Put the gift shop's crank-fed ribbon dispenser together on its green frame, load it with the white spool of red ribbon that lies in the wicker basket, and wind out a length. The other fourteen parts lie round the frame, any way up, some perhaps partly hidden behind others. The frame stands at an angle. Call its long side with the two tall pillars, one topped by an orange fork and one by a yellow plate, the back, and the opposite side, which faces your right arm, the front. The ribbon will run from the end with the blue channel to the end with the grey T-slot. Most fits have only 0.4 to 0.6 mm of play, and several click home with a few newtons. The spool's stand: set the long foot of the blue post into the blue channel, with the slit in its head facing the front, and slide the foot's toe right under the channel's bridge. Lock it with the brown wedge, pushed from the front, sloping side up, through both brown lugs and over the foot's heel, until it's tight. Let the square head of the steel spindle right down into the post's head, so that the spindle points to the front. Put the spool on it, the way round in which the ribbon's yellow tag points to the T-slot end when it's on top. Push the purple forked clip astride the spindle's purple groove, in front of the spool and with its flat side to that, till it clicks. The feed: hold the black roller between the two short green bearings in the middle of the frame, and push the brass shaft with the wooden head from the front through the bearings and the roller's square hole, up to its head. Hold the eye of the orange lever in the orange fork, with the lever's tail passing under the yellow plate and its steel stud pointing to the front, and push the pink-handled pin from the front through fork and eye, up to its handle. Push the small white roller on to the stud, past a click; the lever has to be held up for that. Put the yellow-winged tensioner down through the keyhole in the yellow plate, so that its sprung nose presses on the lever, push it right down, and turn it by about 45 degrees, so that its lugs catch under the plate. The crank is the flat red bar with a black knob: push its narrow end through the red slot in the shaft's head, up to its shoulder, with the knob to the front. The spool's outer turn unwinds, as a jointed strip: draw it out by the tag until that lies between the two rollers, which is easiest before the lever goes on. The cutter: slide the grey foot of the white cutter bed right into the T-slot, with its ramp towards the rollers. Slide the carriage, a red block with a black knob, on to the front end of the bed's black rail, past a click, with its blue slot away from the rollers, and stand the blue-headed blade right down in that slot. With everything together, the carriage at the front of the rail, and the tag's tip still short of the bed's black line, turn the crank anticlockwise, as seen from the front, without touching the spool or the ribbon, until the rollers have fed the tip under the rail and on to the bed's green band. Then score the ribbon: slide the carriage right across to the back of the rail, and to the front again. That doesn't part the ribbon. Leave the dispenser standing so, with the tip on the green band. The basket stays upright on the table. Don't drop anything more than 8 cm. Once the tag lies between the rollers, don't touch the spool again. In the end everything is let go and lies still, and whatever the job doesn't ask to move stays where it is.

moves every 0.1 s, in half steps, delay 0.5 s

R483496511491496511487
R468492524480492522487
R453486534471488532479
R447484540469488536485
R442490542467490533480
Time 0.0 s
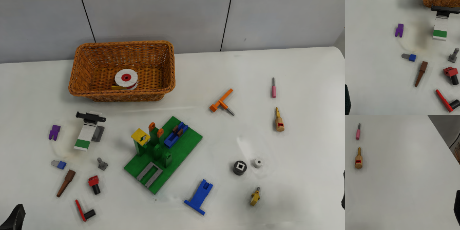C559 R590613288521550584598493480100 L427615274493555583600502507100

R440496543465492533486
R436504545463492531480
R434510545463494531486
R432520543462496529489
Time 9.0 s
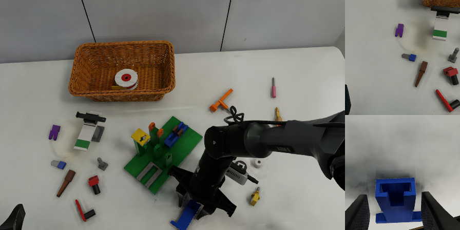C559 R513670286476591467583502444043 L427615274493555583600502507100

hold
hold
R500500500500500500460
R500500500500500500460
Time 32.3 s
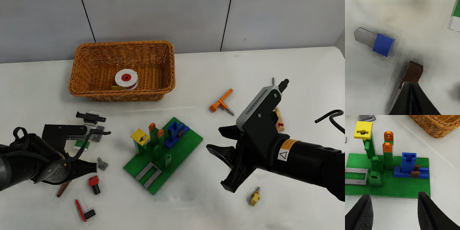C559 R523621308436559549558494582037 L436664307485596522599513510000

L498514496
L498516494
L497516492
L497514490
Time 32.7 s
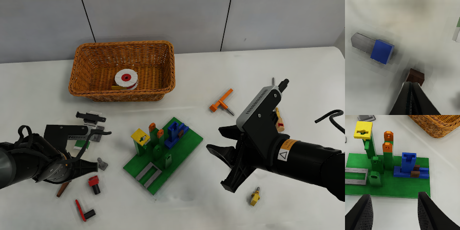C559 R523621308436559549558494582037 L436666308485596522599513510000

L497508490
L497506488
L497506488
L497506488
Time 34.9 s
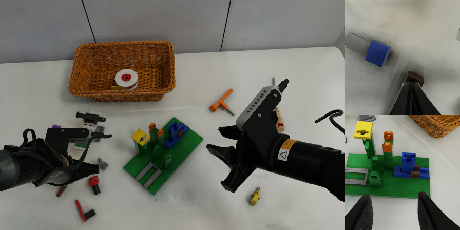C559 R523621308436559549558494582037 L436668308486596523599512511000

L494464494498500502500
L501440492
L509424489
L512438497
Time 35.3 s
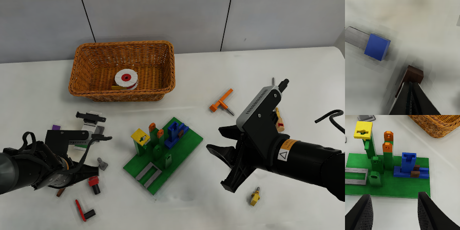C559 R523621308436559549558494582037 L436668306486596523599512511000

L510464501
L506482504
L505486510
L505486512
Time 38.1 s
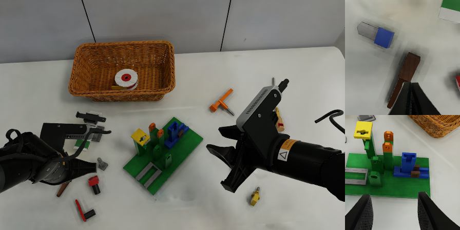C559 R523621308436559549558494582037 L437660306485596522599513509000

L498512504
L498512504
L498512502
L498514502
L496514500
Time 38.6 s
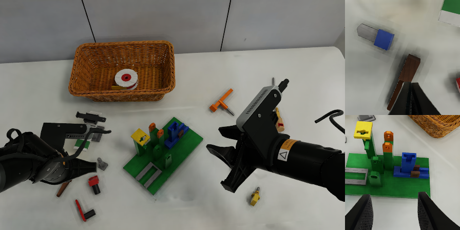C559 R523621308436559549558494582037 L437660306485596522599513509000

L496516500
L496518498
L496516496
L496518496
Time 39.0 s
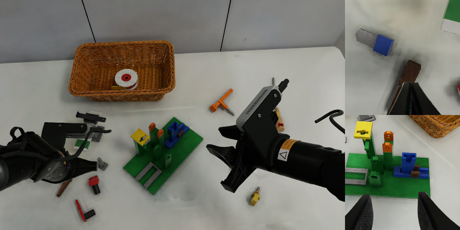C559 R523621308436559549558494582037 L436661307485596522599513510000

L496518496
L496516494
L497514492
L497514490
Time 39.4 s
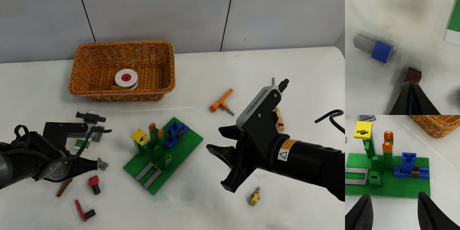C559 R523621308436559549558494582037 L436663308485596523599513510000

L497516490
L497516490
L497516490
L497514490
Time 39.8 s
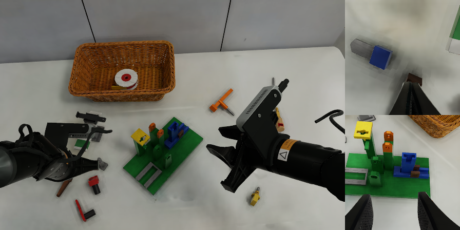C559 R523621308436559549558494582037 L436665309485596523599513510000

L497512490
L497508488
L499506488
L497506488
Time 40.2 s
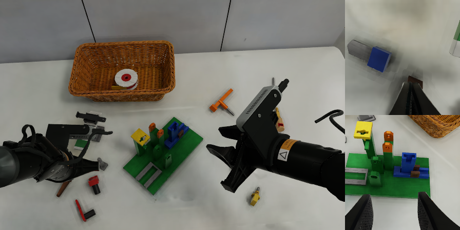C559 R523621308436559549558494582037 L436667309485596523599513510000

L497506488
L497504490
L500500500500500500500
hold
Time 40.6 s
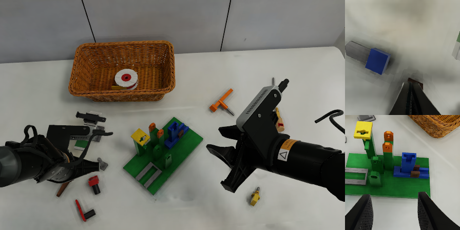C559 R523621308436559549558494582037 L436668309485596523599513510000

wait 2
L500502500
L500504498
L508504501
L518504501
L520504504
L520504504
L516504503
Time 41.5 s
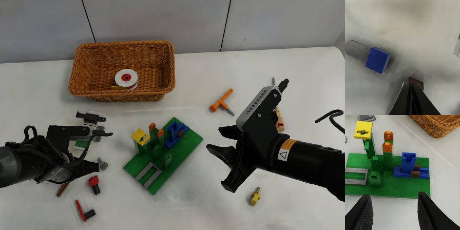C559 R523621308436559549558494582037 L436668309485596523599513510000

L512502503
L506498500
L500494500
L498480496
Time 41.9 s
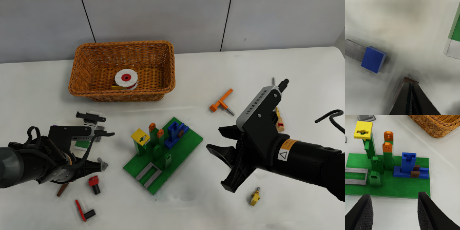C559 R523621308436559549558494582037 L437668309485596524599513510000

L497466492498500500500
L501442486
L507422485
L509438491
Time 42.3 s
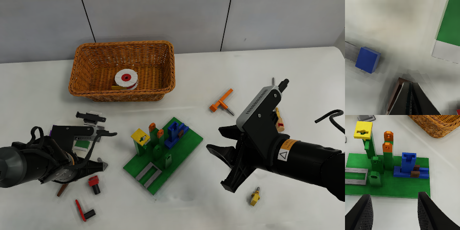C559 R523621308436559549558494582037 L438668309485596524599513510000

L508464497
L506484500
L506488506
L505488508
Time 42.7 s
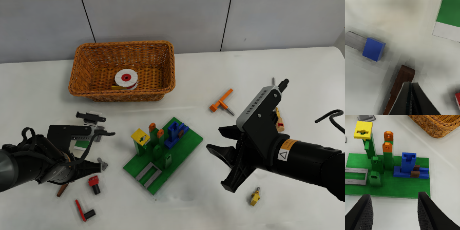C559 R523621308436559549558494582037 L438663307485596523599513510000

L505486508
L506490506
L504494502
hold
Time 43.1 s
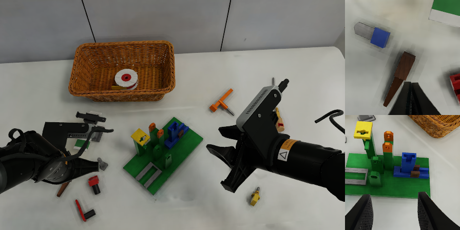C559 R523621308436559549558494582037 L438659306485596522599513510000

hold
hold
hold
L496504500
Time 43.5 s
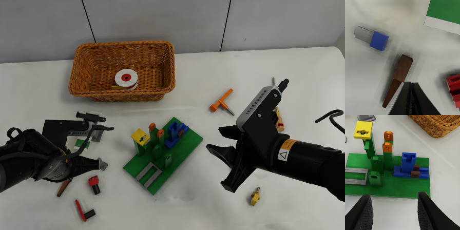C559 R523621308436559549558494582037 L439657307485596523599513510000

L492508499
L488512499
L486518497
L486520495
L490518497
L494514498
L496512498
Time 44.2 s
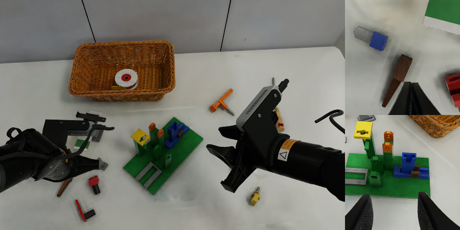C559 R523621308436559549558494582037 L439657307485596523599513510000

L496510498
L496510498
L496510498
L496508498
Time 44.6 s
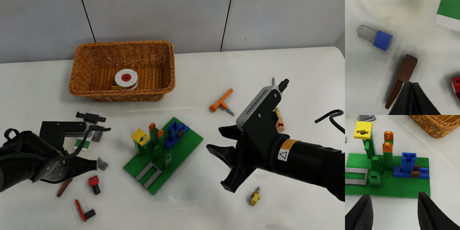C559 R523621308436559549558494582037 L437658306486596523599512511000

L498504498
hold
hold
hold
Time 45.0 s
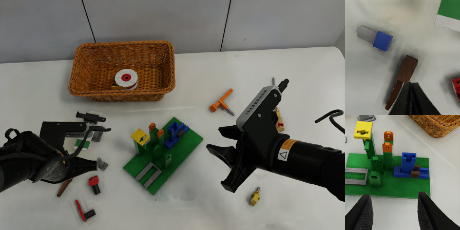C559 R523621308436559549558494582037 L437659306486596523599512511000

L498506502
L498512504
L498510504
L498512504
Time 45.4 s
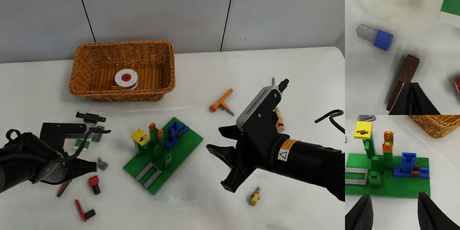C559 R523621308436559549558494582037 L437660306486596523599512510000

L498512504
L498512504
L498512506
L498514506
L498512504
